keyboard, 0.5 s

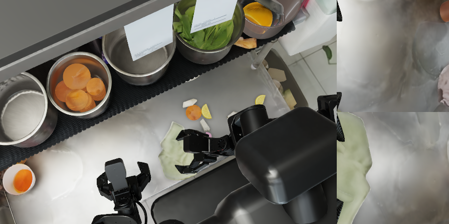R 22 1256 161, -65 76 1, 2 0 100, 81. L -142 1164 112, -17 79 58, 96 0 28, 94. Camera 1273, 0 97 24, 100 0 0

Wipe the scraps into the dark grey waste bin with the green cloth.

R> a1 f8 x1 L> x1
